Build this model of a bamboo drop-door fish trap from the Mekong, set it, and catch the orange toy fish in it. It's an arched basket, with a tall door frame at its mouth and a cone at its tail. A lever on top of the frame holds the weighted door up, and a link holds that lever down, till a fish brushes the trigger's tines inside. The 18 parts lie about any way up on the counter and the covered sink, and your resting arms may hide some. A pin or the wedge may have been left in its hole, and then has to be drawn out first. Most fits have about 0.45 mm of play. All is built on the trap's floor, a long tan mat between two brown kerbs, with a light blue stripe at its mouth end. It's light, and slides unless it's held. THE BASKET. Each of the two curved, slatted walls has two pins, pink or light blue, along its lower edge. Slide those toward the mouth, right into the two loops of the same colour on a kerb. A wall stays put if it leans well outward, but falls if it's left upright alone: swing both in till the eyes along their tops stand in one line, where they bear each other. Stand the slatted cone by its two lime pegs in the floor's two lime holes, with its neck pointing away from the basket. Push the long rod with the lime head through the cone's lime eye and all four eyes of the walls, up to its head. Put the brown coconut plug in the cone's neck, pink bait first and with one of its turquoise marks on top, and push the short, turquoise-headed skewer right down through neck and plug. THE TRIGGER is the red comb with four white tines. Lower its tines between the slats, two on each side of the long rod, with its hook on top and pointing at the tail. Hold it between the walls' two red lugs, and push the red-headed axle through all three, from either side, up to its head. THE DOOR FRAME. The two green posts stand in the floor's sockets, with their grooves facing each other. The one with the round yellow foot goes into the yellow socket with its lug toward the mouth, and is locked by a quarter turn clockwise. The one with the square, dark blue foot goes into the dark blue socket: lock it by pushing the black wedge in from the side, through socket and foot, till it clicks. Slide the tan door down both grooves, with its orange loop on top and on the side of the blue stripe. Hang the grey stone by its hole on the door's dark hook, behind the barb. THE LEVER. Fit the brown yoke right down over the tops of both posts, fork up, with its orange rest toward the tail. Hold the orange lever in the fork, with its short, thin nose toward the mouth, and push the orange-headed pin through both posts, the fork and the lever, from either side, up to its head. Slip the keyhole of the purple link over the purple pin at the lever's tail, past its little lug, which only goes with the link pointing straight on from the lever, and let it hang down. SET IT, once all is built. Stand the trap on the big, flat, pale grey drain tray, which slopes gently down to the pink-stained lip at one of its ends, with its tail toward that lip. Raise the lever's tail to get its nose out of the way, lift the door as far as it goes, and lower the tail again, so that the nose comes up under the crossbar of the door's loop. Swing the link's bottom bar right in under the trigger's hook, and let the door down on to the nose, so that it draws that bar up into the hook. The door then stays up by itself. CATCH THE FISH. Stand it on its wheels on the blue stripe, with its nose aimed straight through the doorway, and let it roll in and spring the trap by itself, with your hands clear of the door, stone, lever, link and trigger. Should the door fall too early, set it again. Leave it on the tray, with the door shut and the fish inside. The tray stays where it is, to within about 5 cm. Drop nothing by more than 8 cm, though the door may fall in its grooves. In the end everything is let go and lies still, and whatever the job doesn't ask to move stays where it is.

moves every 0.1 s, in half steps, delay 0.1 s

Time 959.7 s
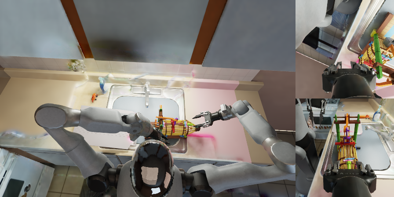C558 R574761369427568503504500600058e635671288 L530752334564577496472528592030e402652326

R556532506499498474500 L443538521502510510500e484508489
R548526507499498476500e475468521 L453538521502508510500e499496492
R538534505501498482500e480476524 L460544524503510514500
R533546502499498484500 L465554529505512515500
R528548499497498486500 L469556528505512513500
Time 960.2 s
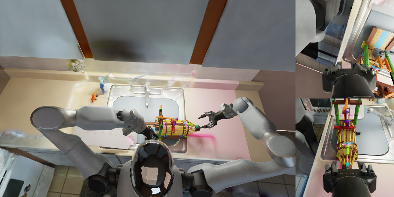C558 R586769371441581502502499600064e631665292 L518762339555583492479523595030e398654325

R516548501498498490500 L469554530507512515500e548476517
R504550501 L466554537510512519500e562464515
R500548500499500496500 L469548539512510518500
R496540499 L469548540514510518500
R489534498 L467550539516512517500
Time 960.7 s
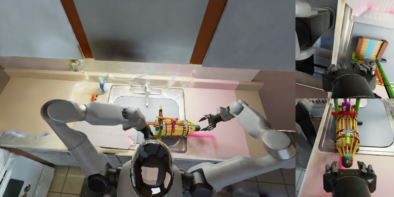C558 R589781371446584501501499600064e630666298 L510776347541591494487513598030e409650331

R487530496 L470544536513512516500e554482514
R491516498 L477540529509508513500e556482514
R496506499 L482534526508506511500
R498500500 L488530521508506509500
L491524516505504507500
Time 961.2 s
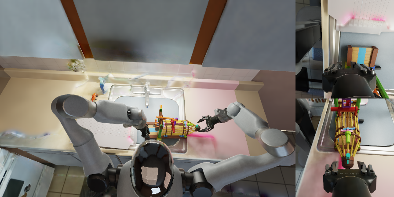C558 R588786371447585501501500600064e630668300 L504786354530596500495502600030e420648335

L492518512503502504500
L496516509503502504500
L499514506
L499512506
L499512506502502502500
